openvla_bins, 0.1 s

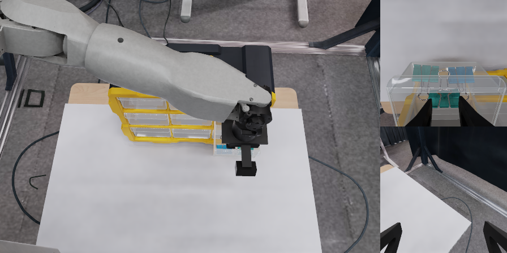R 210 308 649, 69 -41 59, 67 68 -30, 89. L 121 40 795, -1 37 93, -100 -2 0, 29. Camera 948, 0 -41 -91

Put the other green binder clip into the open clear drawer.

128 128 128 128 128 128 255 128 127 119 128 127 129 79
